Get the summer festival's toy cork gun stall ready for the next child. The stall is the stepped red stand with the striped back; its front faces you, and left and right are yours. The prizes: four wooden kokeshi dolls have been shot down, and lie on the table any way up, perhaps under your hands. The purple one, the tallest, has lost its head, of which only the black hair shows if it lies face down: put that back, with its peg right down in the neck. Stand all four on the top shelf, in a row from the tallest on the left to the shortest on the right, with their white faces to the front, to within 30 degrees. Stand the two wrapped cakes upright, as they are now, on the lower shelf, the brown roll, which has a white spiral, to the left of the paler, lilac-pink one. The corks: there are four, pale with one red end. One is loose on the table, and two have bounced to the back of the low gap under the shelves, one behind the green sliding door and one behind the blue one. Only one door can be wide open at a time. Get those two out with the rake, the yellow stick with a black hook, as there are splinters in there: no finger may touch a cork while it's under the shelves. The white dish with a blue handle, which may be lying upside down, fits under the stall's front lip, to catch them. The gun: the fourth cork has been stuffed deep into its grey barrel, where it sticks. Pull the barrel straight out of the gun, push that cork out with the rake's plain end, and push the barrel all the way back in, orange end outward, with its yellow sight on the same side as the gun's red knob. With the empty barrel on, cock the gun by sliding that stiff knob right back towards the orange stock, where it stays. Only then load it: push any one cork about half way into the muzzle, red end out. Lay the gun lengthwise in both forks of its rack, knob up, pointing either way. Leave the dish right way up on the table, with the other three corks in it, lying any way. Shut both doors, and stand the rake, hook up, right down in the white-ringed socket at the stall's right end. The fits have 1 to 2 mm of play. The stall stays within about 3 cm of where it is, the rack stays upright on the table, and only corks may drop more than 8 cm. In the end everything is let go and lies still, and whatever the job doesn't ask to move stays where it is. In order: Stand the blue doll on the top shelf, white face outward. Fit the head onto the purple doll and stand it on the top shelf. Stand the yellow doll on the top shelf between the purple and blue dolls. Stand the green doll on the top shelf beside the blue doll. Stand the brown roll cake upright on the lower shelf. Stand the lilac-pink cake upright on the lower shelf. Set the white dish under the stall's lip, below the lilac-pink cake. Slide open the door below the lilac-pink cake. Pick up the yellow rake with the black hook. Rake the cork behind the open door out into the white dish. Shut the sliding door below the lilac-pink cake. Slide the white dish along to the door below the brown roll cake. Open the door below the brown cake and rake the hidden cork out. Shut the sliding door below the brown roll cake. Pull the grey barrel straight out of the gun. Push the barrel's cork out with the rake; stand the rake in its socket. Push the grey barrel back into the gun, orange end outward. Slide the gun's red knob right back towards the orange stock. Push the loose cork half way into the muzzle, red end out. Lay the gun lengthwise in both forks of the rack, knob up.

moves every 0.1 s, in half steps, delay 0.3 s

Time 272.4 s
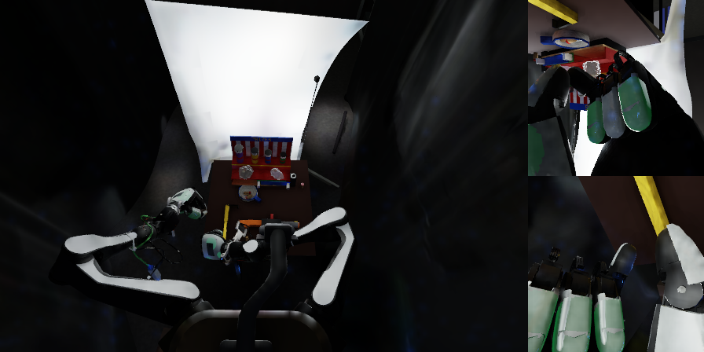C558 R460769343498600494600501491026 L445751369588547506485515598000

R576460527492540508506 L551454489525524515500
R549474519496524504505 L538468494514514503500
R549476521498526506506 L538474496512516505500
R557476521492534508506 L542476495519522515500
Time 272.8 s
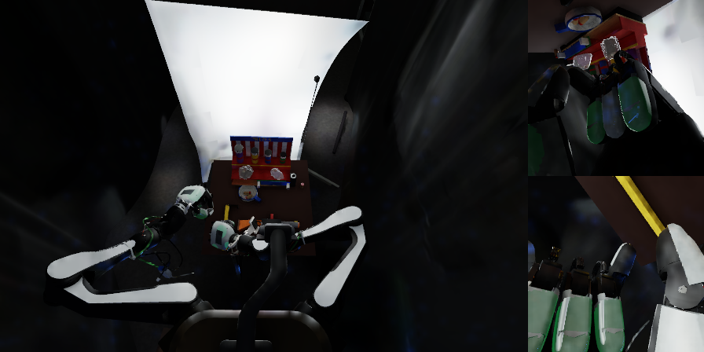C558 R469759346490599490595506471027 L452743367581558501499499600000

R567476520492538508506 L554468501523526515500
R574478528494540508506 L560476498523528515500
R576484527492540508506 L566480504523528513500
R576488526493540510506 L562488506523530517500
